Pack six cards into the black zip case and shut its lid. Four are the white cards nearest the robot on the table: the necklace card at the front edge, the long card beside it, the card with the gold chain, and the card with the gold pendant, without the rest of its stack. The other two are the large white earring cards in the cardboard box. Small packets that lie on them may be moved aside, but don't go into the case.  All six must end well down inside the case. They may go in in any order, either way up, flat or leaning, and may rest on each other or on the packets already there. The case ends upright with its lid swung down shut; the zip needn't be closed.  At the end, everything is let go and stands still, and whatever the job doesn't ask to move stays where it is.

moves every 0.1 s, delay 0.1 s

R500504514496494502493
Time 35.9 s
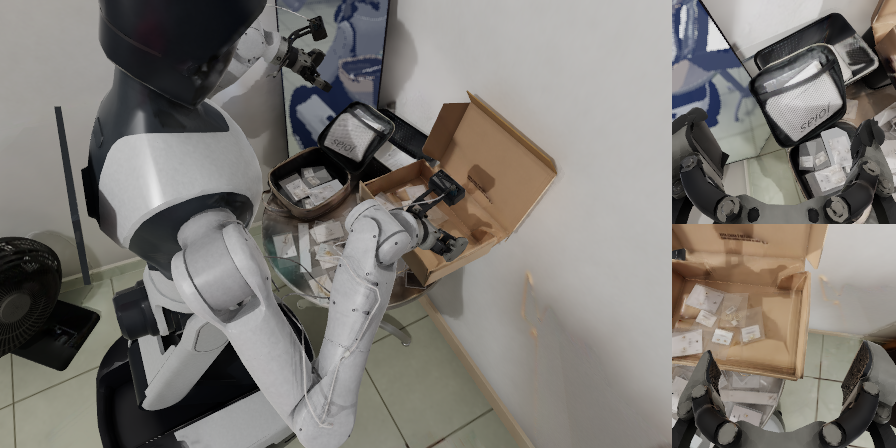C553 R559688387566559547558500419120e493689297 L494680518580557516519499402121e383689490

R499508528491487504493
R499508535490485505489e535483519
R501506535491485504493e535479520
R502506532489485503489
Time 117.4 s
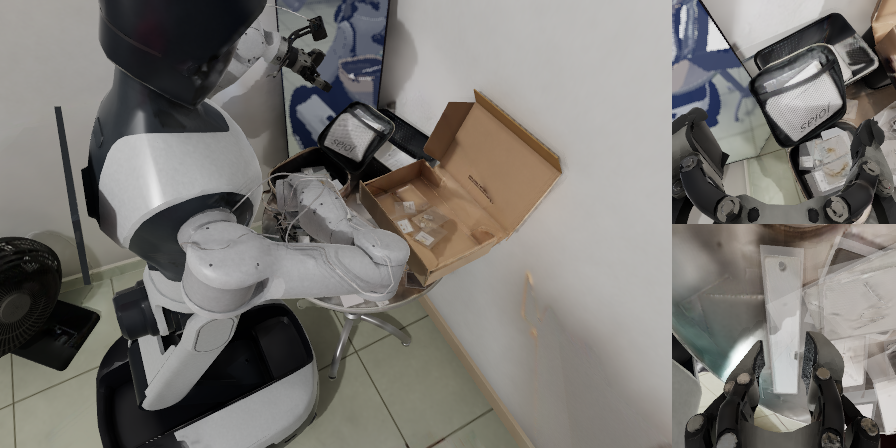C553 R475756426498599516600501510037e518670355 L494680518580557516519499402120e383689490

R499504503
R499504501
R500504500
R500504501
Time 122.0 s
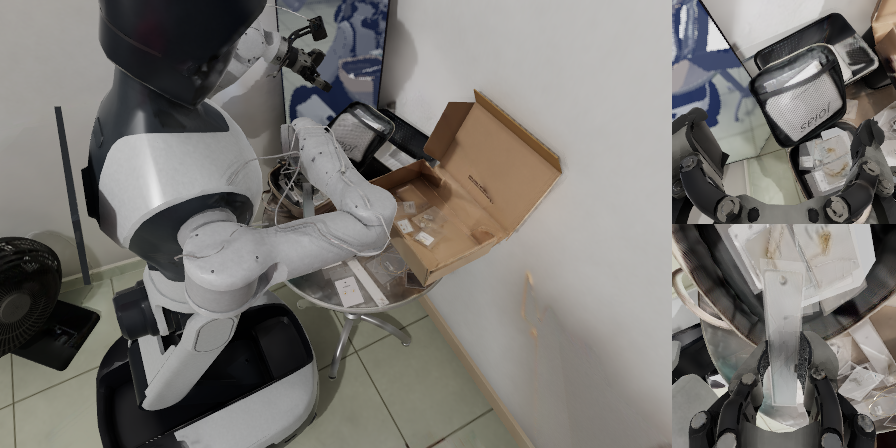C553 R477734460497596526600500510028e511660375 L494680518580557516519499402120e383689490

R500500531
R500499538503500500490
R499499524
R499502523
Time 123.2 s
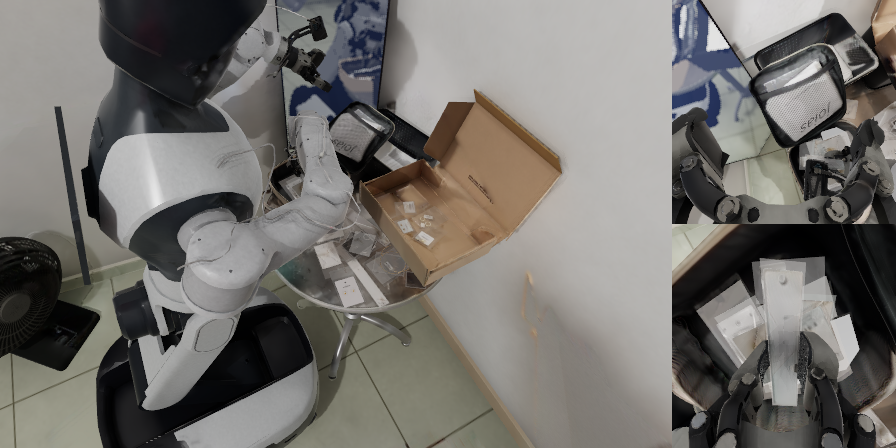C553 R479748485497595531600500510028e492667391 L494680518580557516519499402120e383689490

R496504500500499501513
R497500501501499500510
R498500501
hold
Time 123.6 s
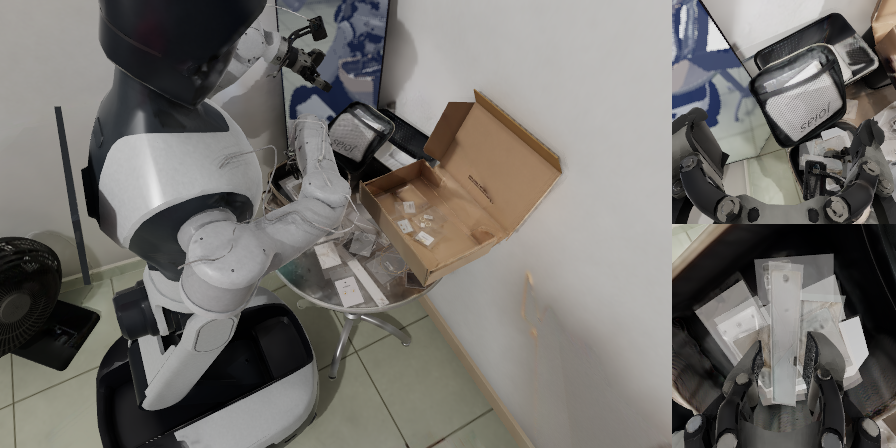C553 R478749485496595531599500510039e491668390 L494680518580557516519499402120e383689490

hold
hold
R500487500
R500473500
R500464502
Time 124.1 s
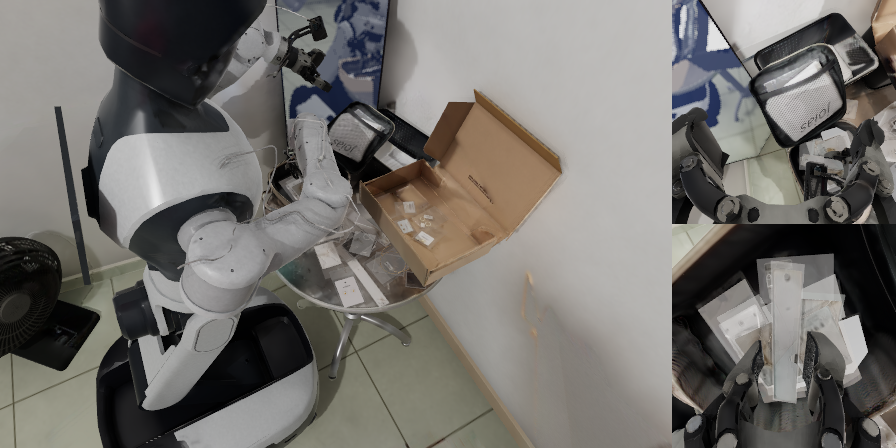C553 R478744485497595531599500510039e493667390 L494680518580557516519499402120e383689490

R500463502
R500477501
R500491501
hold
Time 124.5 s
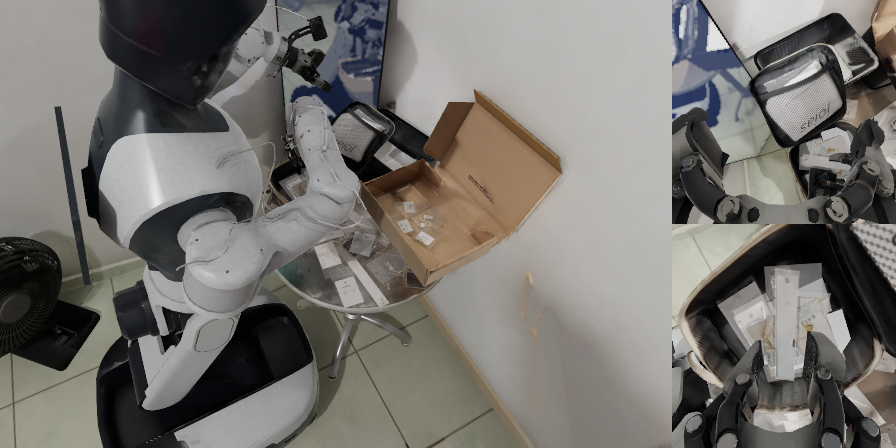C553 R478735485497595532599500511039e497663389 L494680518580557516519499402120e383690489

hold
R506496486 L502511504495502499495
R512493472 L504523508490505498495
R517491467 L504530512488505498500e493498500
R515490468 L504529513488504498494e494496503
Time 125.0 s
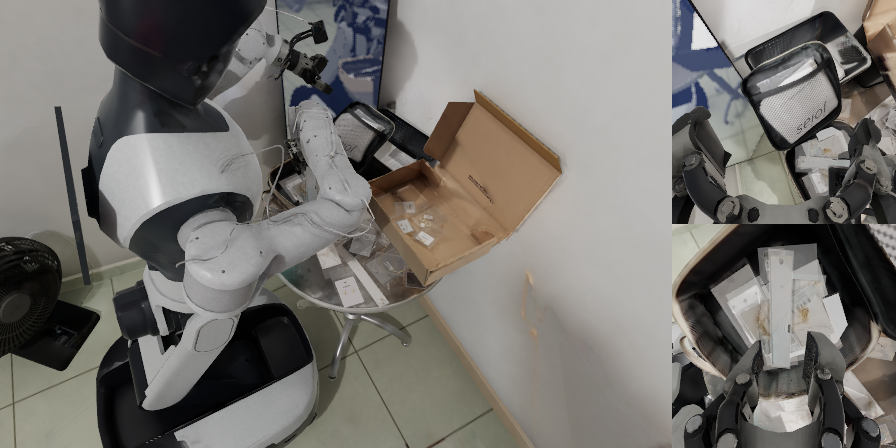C553 R482733476497595531599500510039e504662382 L496686520583555504513488402116e383690489

R514490468 L503531513489505499495
R514491468 L504531511488505499500
R514491468 L505529511488505498494
R515490468 L506529511488505498494
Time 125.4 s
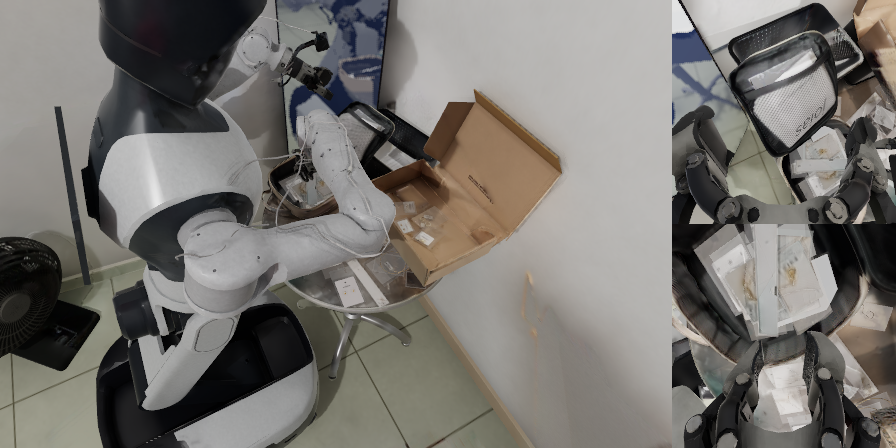C553 R488730464497595531599500510039e514661370 L498697525584553489504472404110e384690490

R515490468 L505529512488505498500
R515490468 L506528511488505498495
R514490468 L507528511487504498495
R515490468 L507528510488505498500
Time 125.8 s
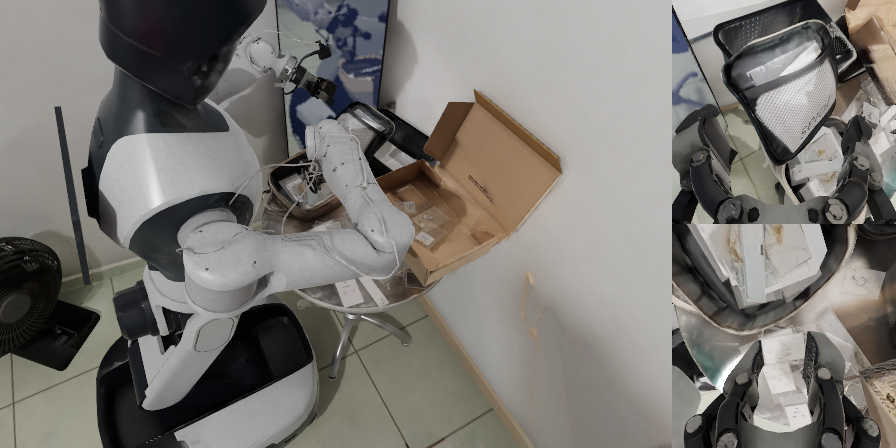C553 R494727451497595531599500510039e520660357 L500708529585546474496456410103e390689491

R514491468 L510525505491504499500
R514491467 L513522501494502500500
R513491467 L515520498496502499500
R513491467e506487466 L516518496
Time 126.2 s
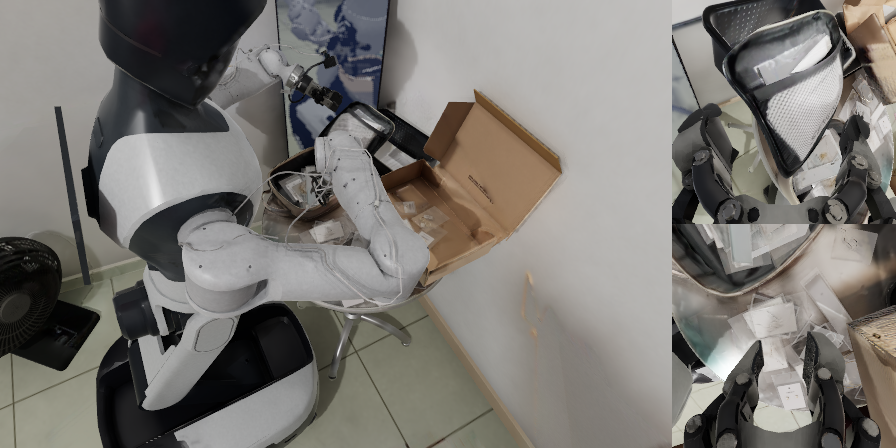C553 R500724438496595532599500510039e524657343 L504718530584542466491449415102e399689493

R512492466e505486465 L518516493
R513493466 L519514491
R512493466 L519515491e512499500
R512493466 L519514491e512499500
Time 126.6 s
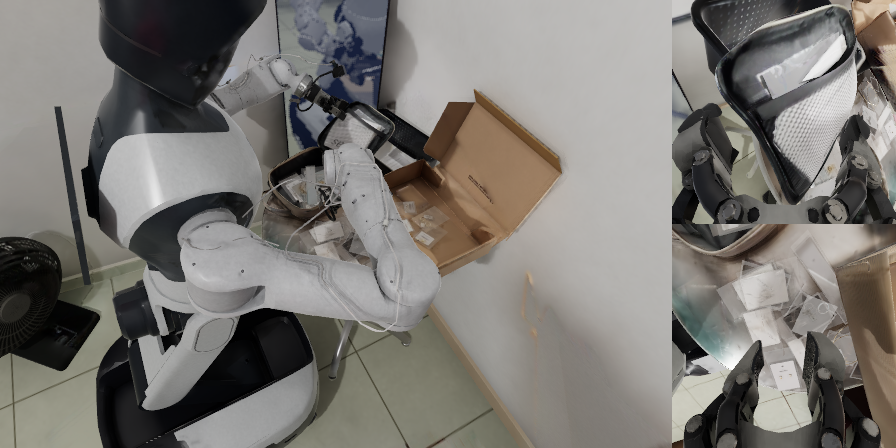C553 R505721424496595532599500510039e525653330 L511724527584541466491448415102e405690492

R511494468 L516515492
R507496480 L511508494
R505496484 L505503497
R504495484
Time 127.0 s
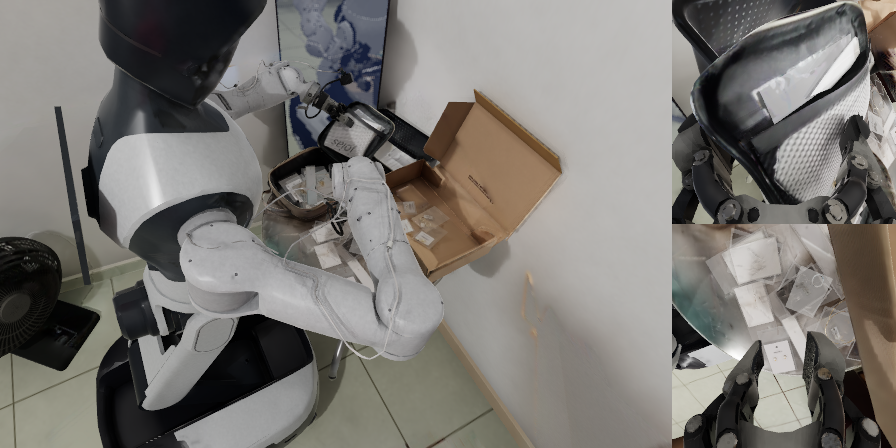C553 R508719415496595531599500511039e524651318 L515728526584542465491448415102e408690492

R506496484
R504496488
R503497490e498492491 Le496497504
R503497492e499492493 Le496496505
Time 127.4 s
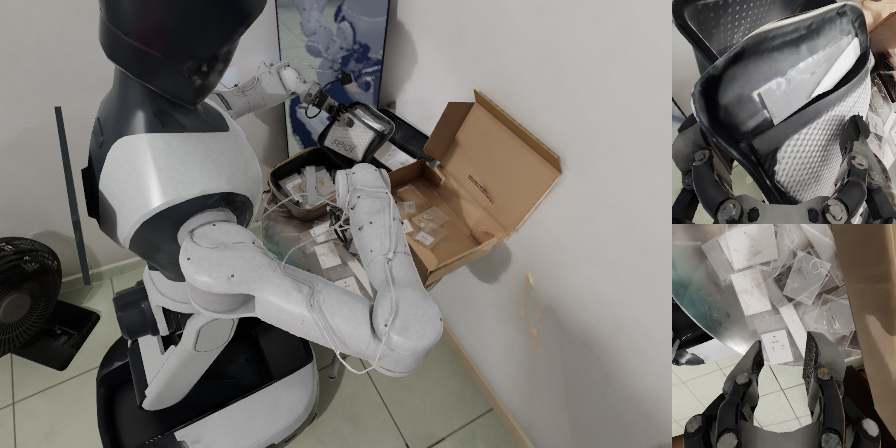C553 R510718409496595532599500510039e522650313 L516728525584541465490448415102e408690492

R503499493
R502499494
R501499493
R501499493
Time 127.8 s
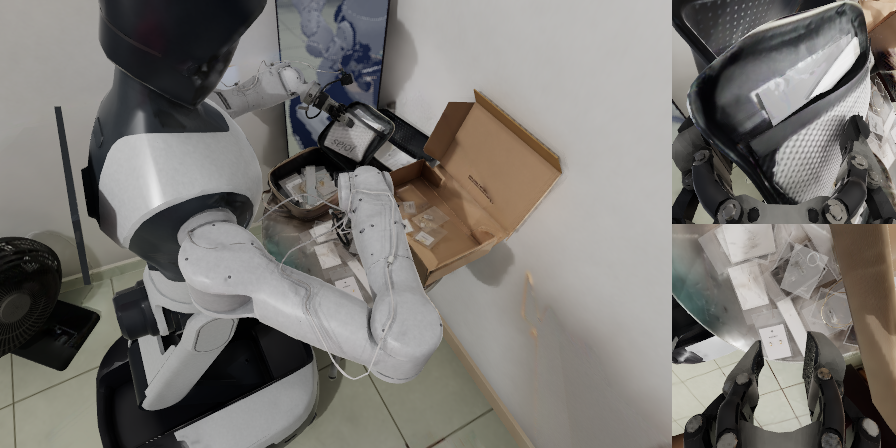C553 R511717407497595532599500510039e522648310 L516728525584542465491448415102e408689493

R500499495
R500500498
hold
hold
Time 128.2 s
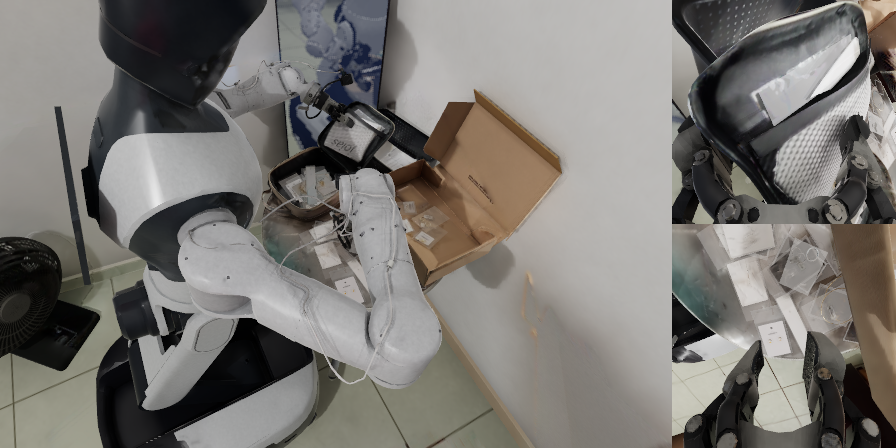C553 R512717405497595532599500510039e521648309 L516728525584542465491448415102e407689493

hold
L495489497503502498493
L489478494506505496493
L485472493509507495489
L484473493509507495493
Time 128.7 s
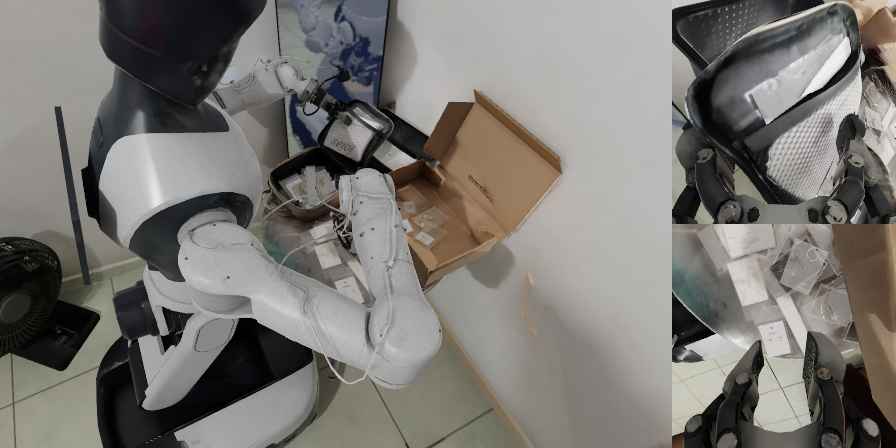C553 R512717405497595532599500510039e521648309 L512721523584541463484454412093e402689493

L481474491511508493490
L479476490513510491493
L476478488514510490490e468493502
L473480487514509490494e464492501
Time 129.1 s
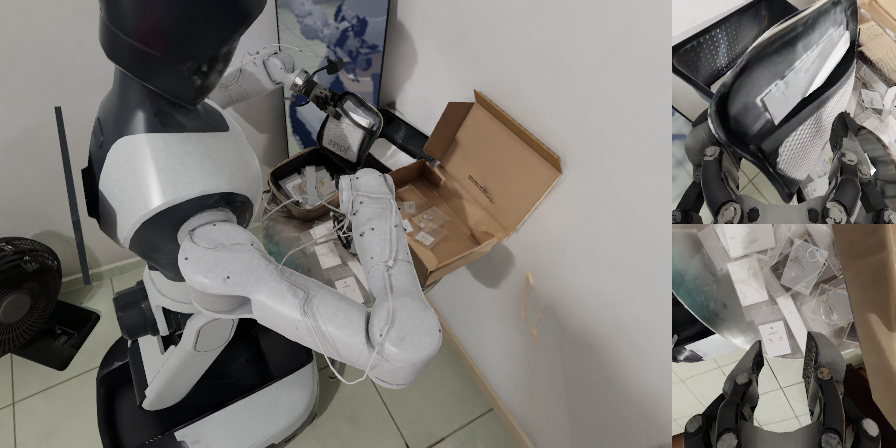C553 R512717405497595532599500510039e521648309 L505711519584537459468473409082e391686495

L469485483514508491493
L469487482513508491500
L477495485509506495500e464466513
L476503483508506497500
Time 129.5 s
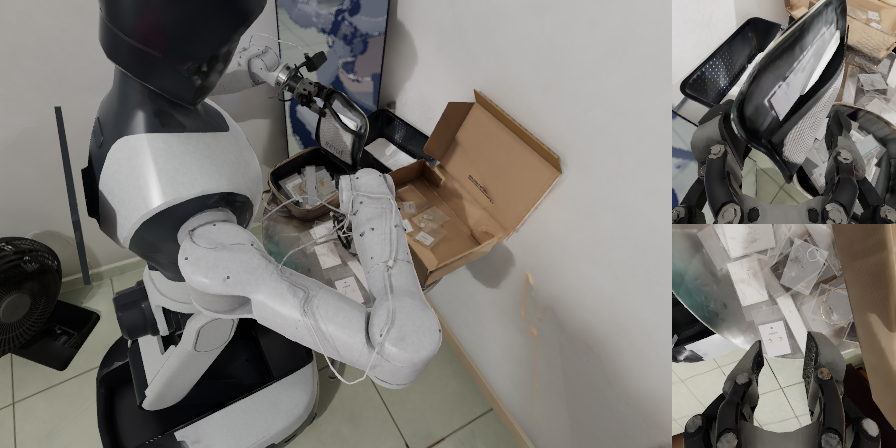C553 R512717405497595532599500510039e521648309 L495704514584533458457494410075e376678497

L471504478510507496500
L474501482509506496500e473486494
L475504482510506495500
L472507480511507494500
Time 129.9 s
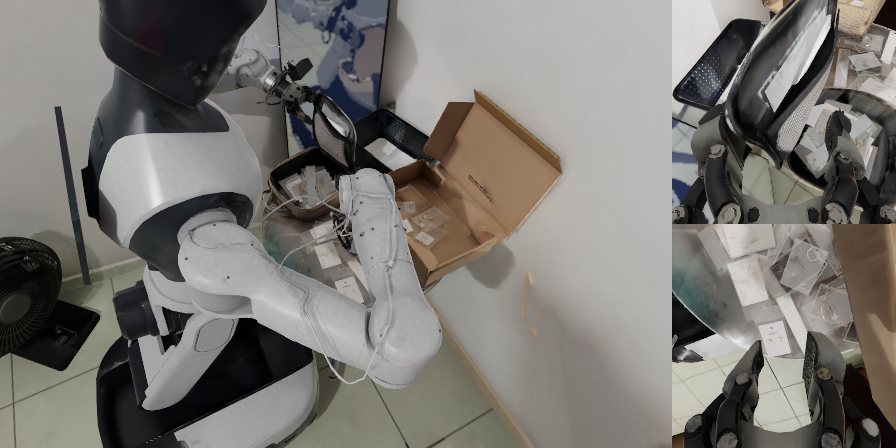C553 R512717405497595532599500510039e521648309 L485705507583534456449511414075e365672495

L477506482507506496500e480490492
L478511486509506495506e482491492
L474517486514507493506
L481513489508504496500
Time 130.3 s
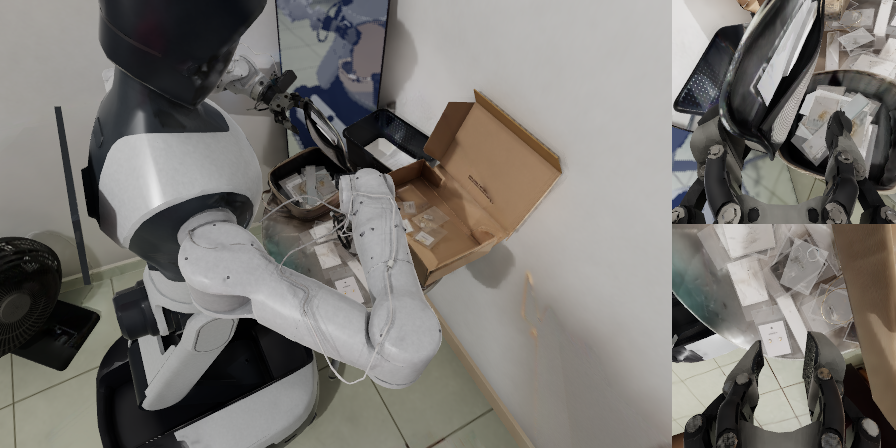C553 R512717405497595532599500510039e521648309 L475710500581535453443529423080e358669492

L483515493508504495505e489483501
L480520494513506491500e489479504
L482521493508504497500
L487518493506504496500
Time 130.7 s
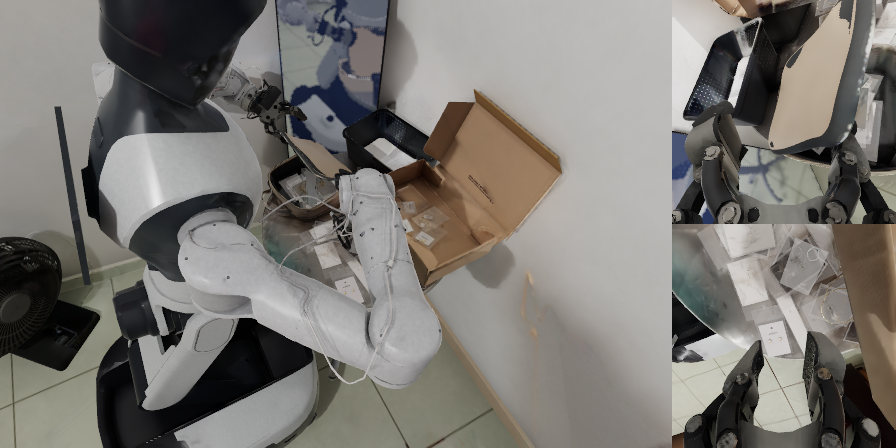C553 R512717405497595532599500510039e521648309 L469716498581534453442543431084e354666490

L488517493510507490500
L485523491511508490495
L487521493510507491495
L492514495506504493500
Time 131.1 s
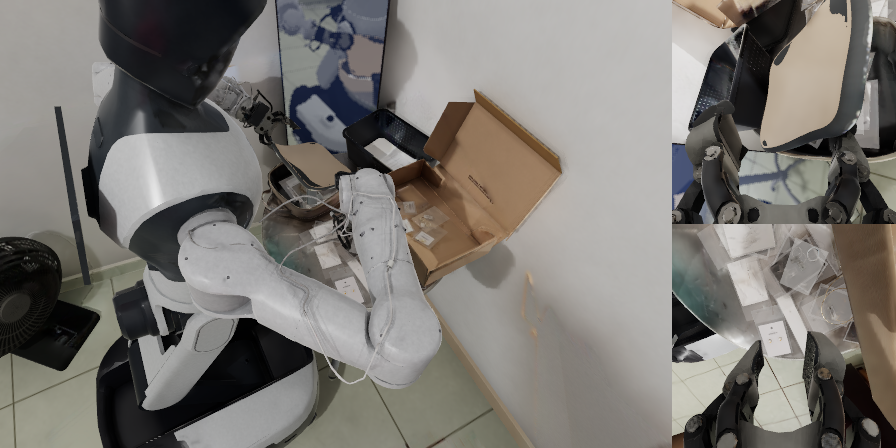C553 R512717405497595532599500510039e521648309 L464723495581530449443562446081e354667489

L495512497504503495500
L496511498504503496500
L496510499503502496500
L497508499502502497500
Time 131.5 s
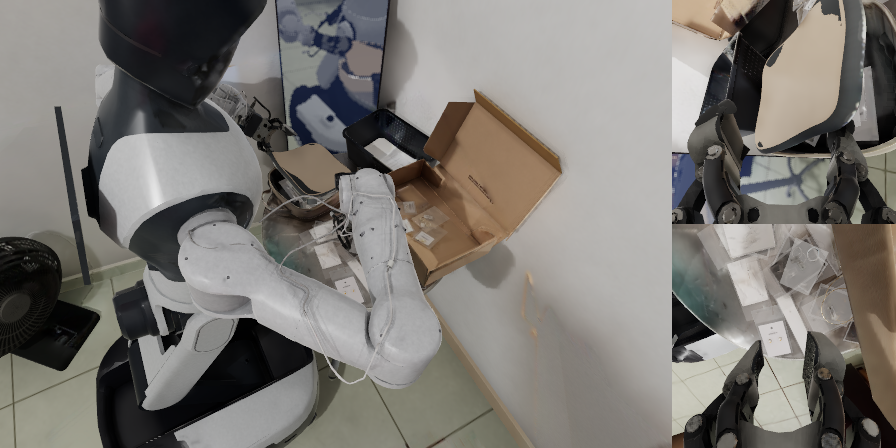C553 R512717405497595532599500510039e521648309 L462728494580528447445569453080e355669489

L497507498502502498500
L498506499502501497500
L498506499502501497500
L498507499502502498500e503501502
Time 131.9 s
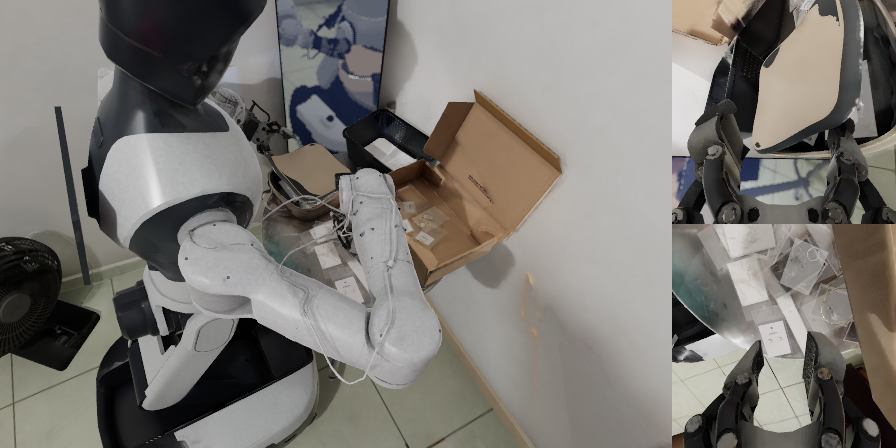C553 R512717405497595532599500510039e521648309 L461730494580526446447572456080e356670489

L499504499
L499502499
hold
hold
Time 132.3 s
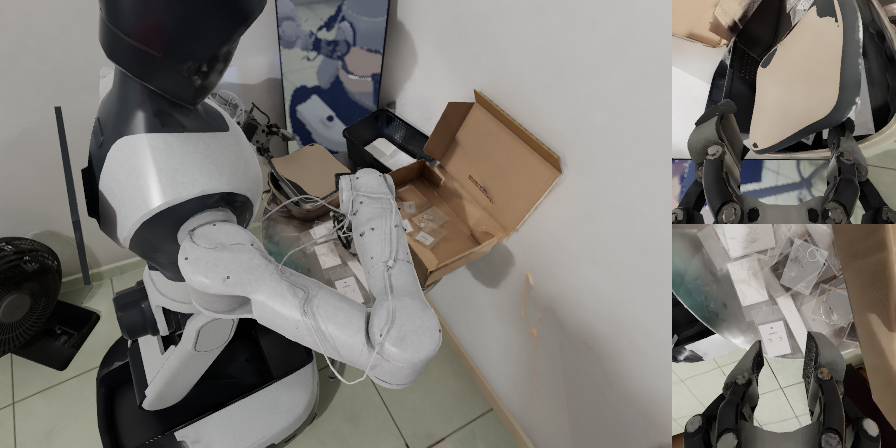C553 R512717405497595532599500510039e521648309 L461731494580526446447573458080e357670489

hold
L495503506
L490506512500500499500
L488507517
L487505517
L486500519
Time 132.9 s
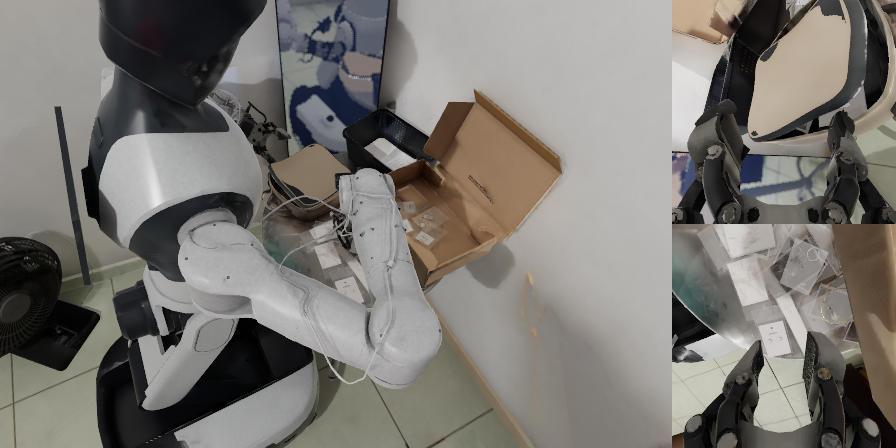C553 R512717405497595532599500510039e521648309 L456733499580525445448574457080e357669490

L485496521501499502500
L486479522500498506500
L486465521498497510500
L488458520498498511500e488453511
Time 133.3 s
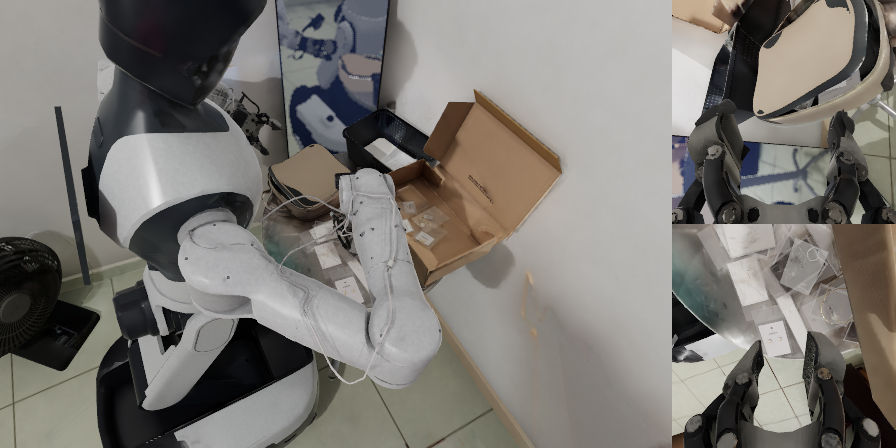C553 R512717405497595532599500510039e521648309 L450725507579530447443569455080e355662492

L487459519499498512500e489459506
L492477510500499508500
L497493503
hold
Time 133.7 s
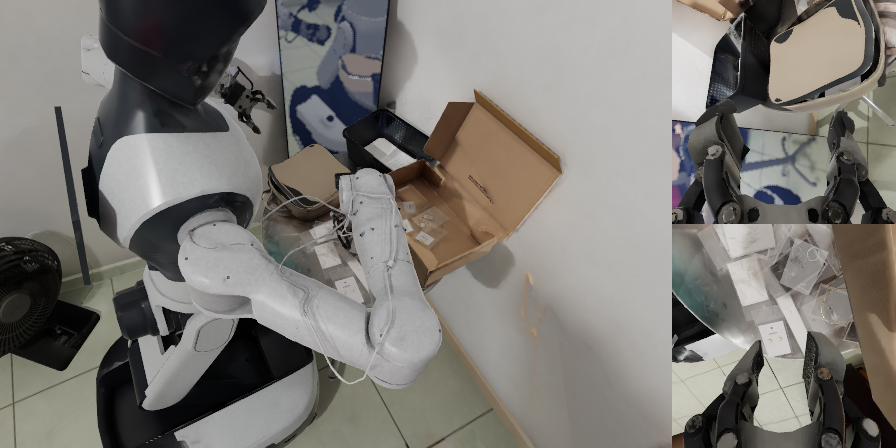C553 R512717405497595532599500510039e521648309 L447715511577537448437562453080e352652494

hold
hold
hold
hold
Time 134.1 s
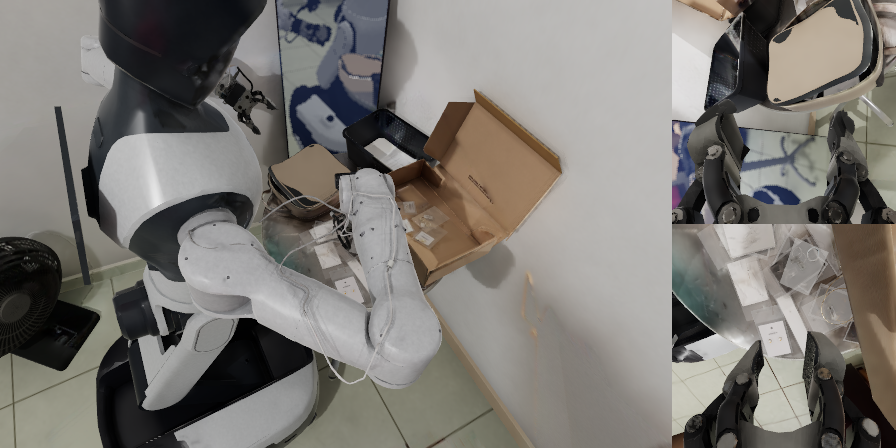C553 R512717405497595532599500510039e521648309 L447715511577538448437562452080e352651494

hold
hold
hold
hold
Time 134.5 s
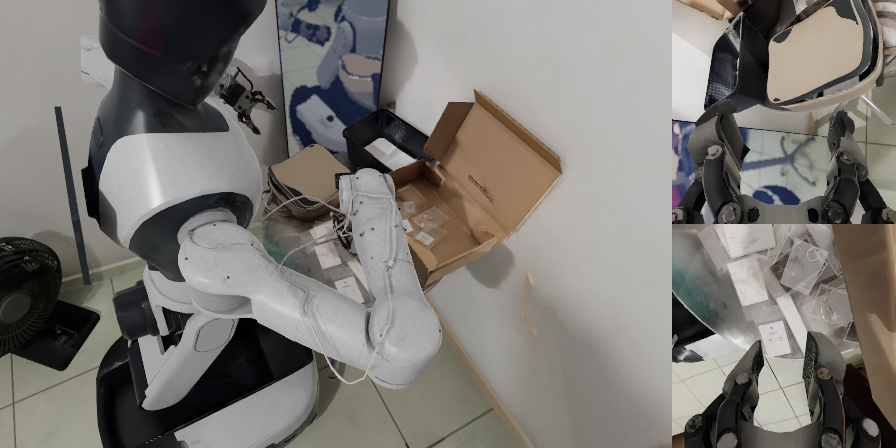C553 R512717405497595532599500510039e521648309 L447715511577538448437562452080e352651494

hold
hold
hold
hold
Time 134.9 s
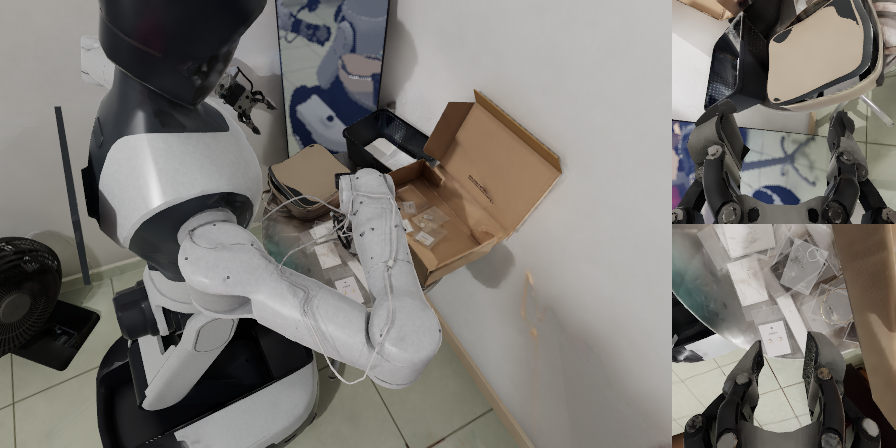C553 R512717405497595532599500510039e521648309 L447715511577538448437562453080e352651494

done
